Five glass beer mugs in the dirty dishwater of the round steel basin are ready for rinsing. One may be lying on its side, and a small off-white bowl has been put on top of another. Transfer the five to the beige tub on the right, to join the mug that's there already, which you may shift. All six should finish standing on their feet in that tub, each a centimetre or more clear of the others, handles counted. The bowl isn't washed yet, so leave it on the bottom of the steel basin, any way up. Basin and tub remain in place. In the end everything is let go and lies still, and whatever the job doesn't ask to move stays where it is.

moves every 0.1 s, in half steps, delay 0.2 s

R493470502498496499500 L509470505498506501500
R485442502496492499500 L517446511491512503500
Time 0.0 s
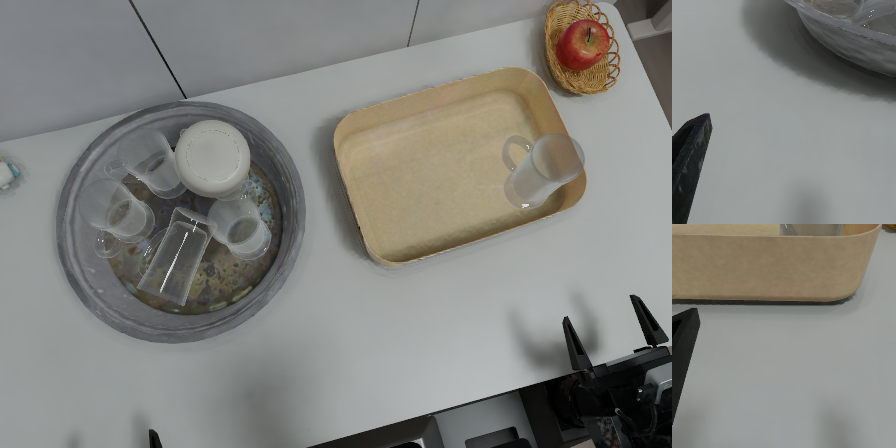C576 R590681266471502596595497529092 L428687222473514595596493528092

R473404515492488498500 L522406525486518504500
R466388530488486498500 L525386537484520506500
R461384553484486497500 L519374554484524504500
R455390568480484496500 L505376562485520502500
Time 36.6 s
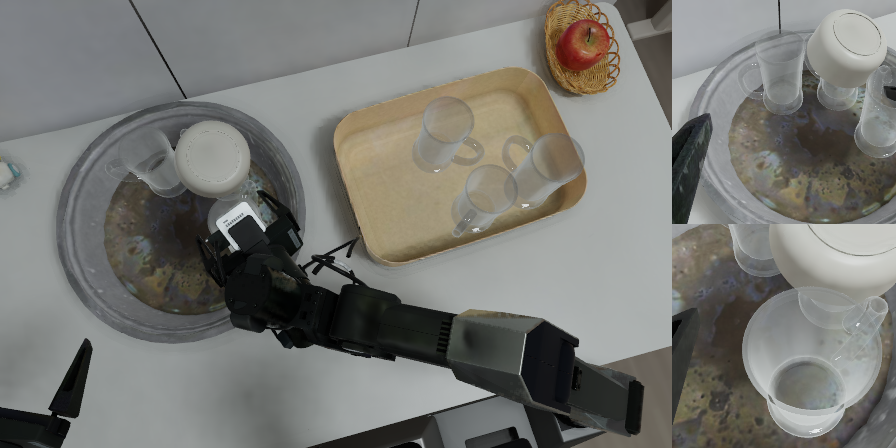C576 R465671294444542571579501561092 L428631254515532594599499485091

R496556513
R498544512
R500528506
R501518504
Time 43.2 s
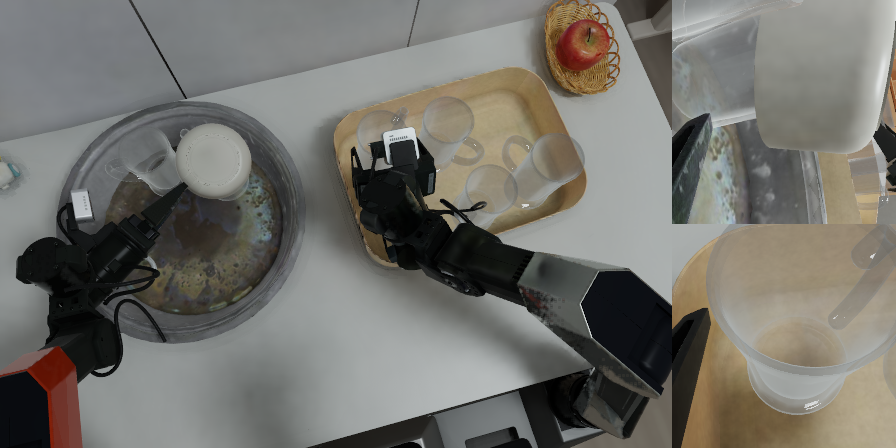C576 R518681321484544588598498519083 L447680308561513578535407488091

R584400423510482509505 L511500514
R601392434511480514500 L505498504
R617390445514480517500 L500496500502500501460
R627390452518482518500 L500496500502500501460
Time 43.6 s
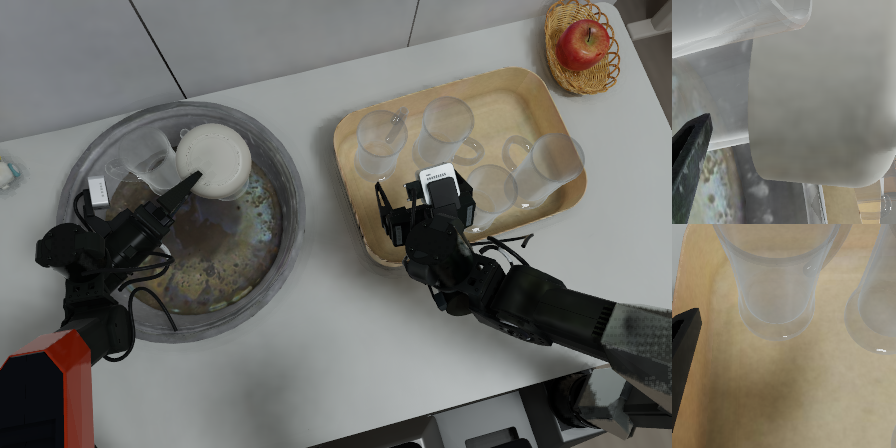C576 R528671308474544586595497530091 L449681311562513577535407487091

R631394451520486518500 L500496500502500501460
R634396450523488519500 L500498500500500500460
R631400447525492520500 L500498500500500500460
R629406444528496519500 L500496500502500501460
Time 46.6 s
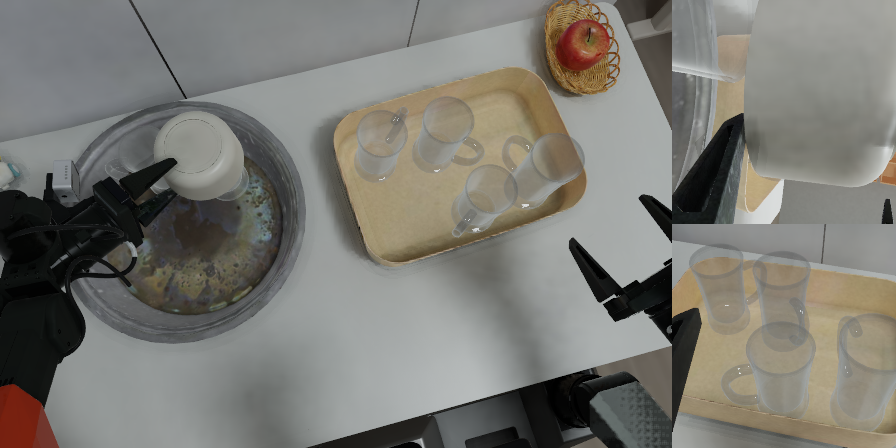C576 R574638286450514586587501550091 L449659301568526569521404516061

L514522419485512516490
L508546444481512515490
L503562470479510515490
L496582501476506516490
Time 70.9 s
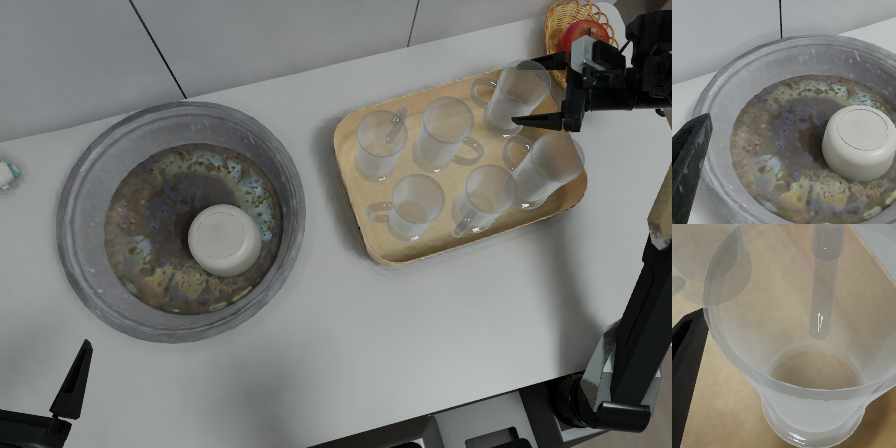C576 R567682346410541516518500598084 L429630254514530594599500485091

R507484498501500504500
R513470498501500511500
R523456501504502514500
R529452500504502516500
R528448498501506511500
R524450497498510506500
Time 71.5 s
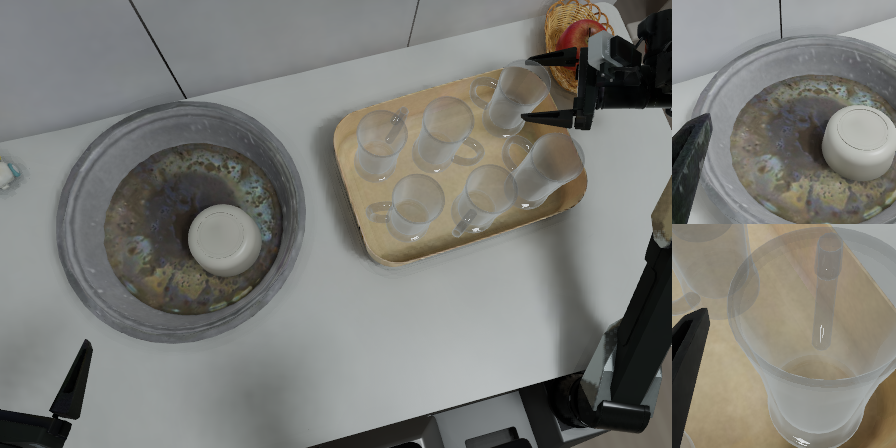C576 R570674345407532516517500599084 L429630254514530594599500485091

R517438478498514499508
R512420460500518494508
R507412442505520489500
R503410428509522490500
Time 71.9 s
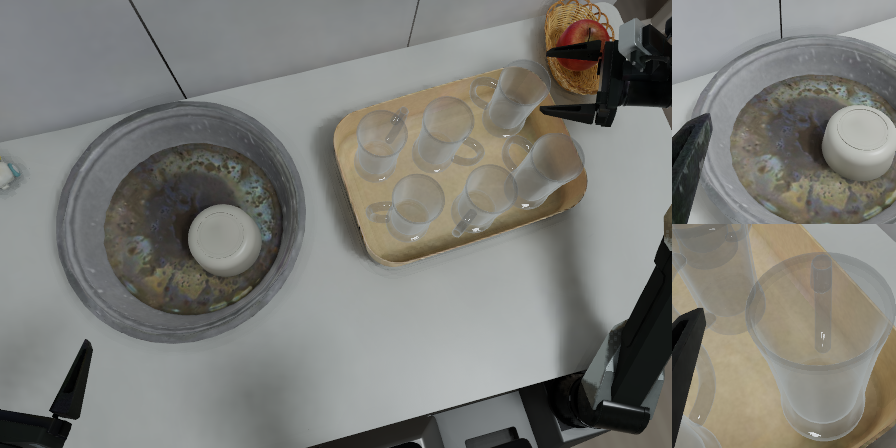C576 R574669344408532521525507597089 L429630254514530594599500485091

R498414416511526491500
R494418407515528490500
R488416394519532493500
R484418385520534496500
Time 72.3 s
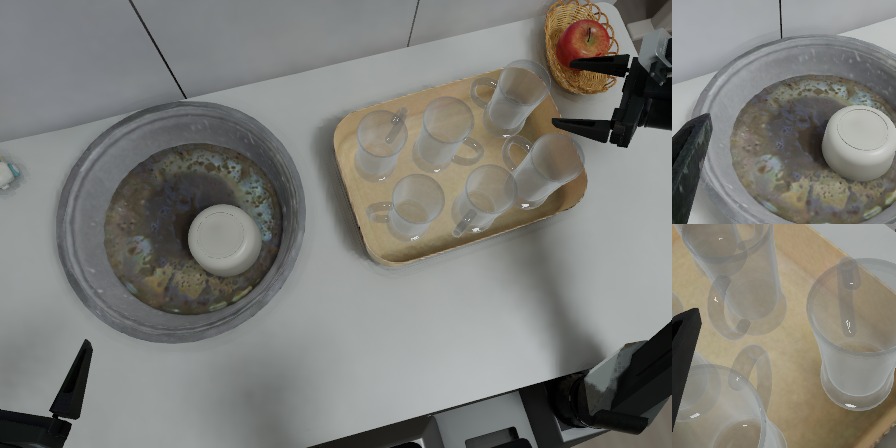C576 R575659333415538536542509590091 L429630254514530594599500485091

R482422372523538499500
R480422363527542500500
R483426353532544505500
R484428345536544513500
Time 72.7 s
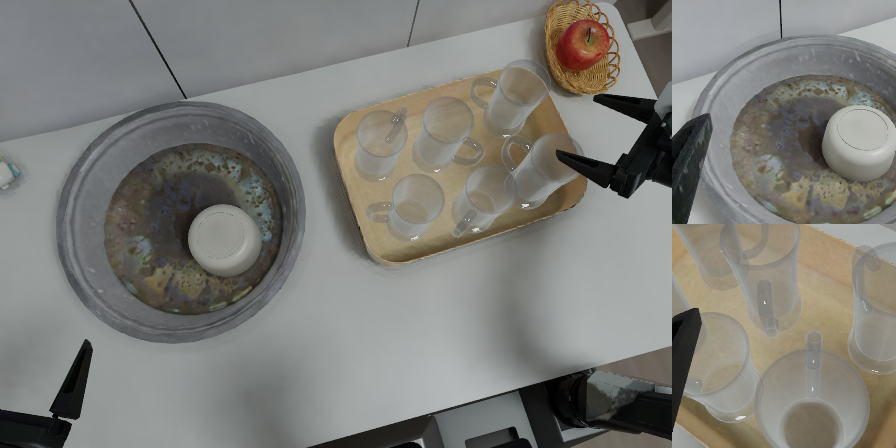C576 R574650315430538561567505574091 L429630254514530594599500485091

R489436353535538515500
R495440363537530517500
R495450392531514514500
R492462421524500511500
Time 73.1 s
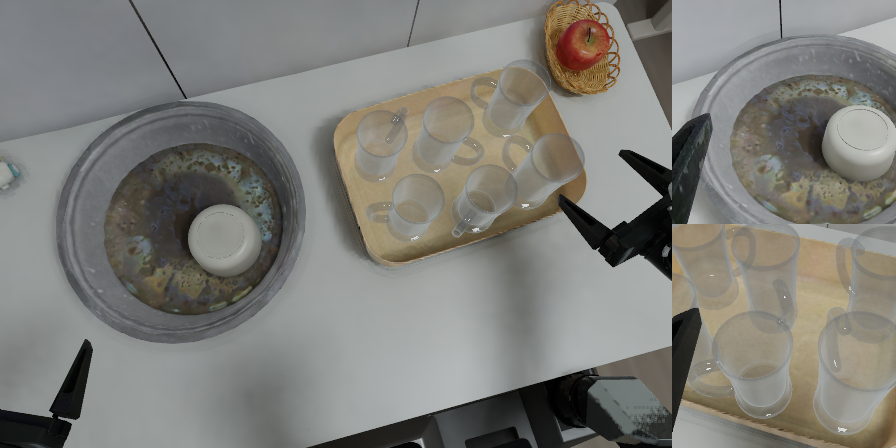C576 R575643296451525584587501550091 L429630254514530594599500485091

R497478462513500506500
R496490480508496502500
R496494493
hold
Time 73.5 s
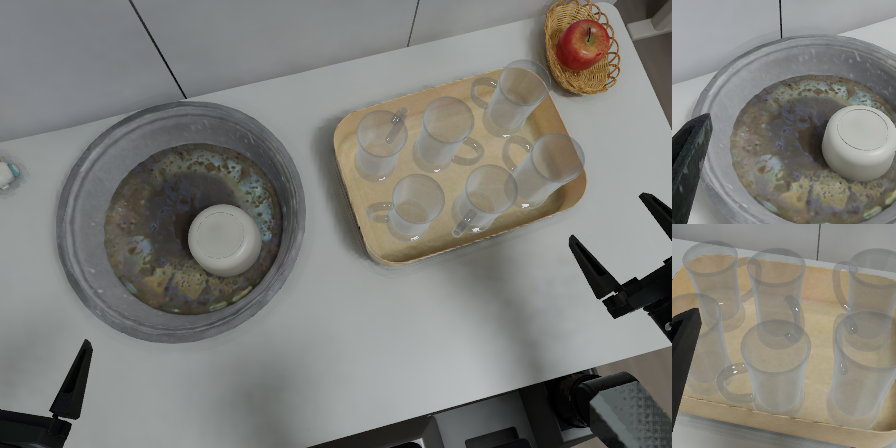C576 R574639286451515586587500549091 L429630254514530594599500485091

R501496498
R501496498
hold
hold
hold
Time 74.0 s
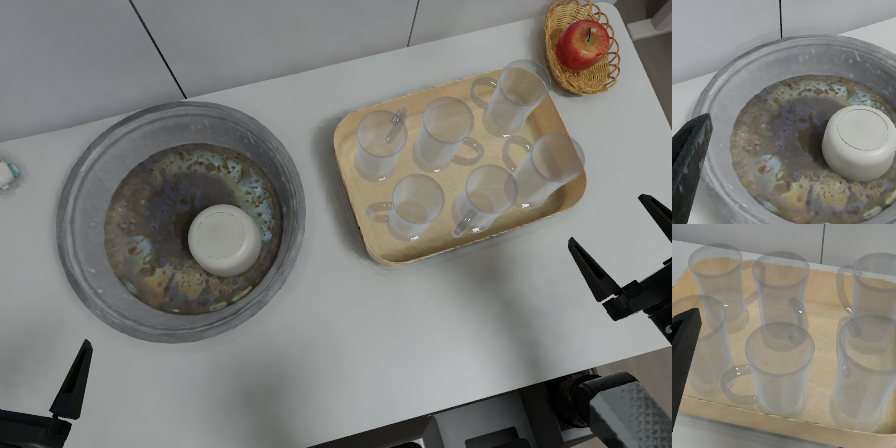C576 R573638286450514586587500550091 L429630254514530594599500485091

hold
hold
hold
hold
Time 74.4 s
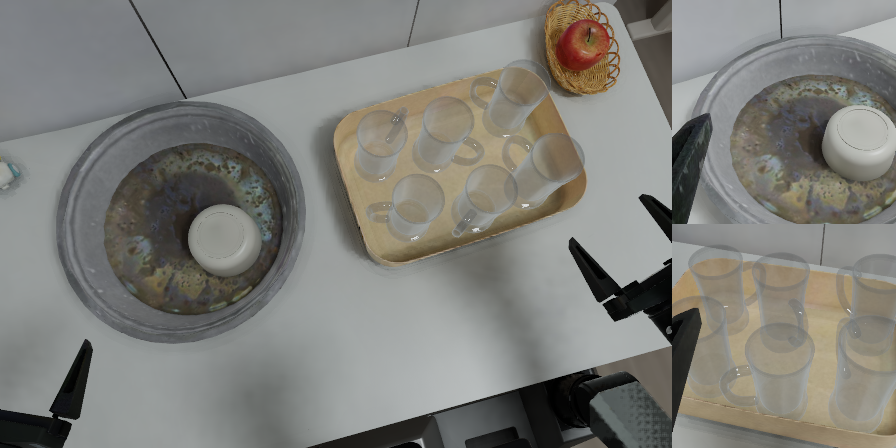C576 R573638286450514586587500550091 L429630254514530594599500485091

hold
hold
hold
hold
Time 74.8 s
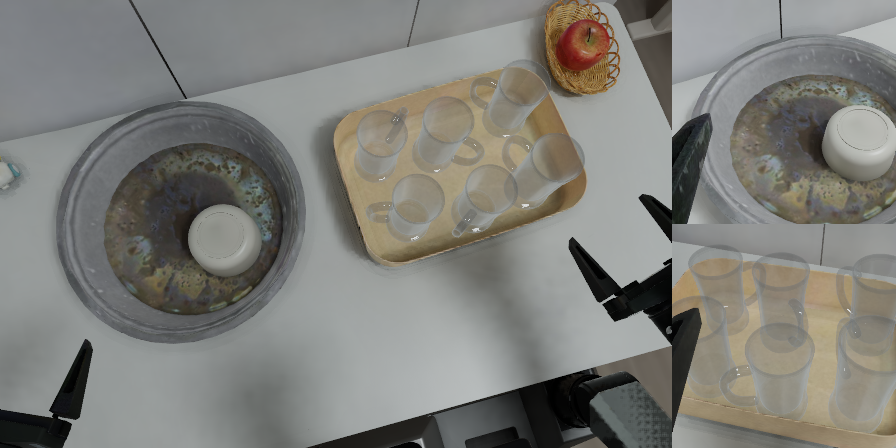C576 R573638286450514586587500550091 L429630254514530594599500485091

hold
hold
hold
hold
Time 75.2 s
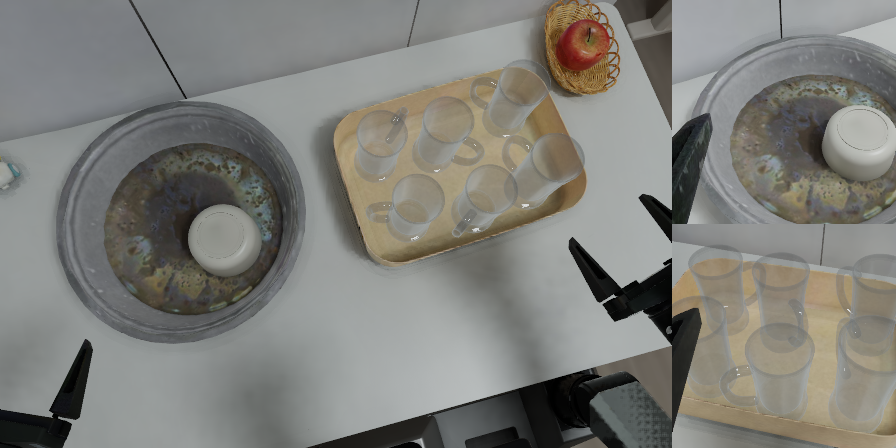C576 R573638286450514586587500550091 L429630254514530594599500485091

done
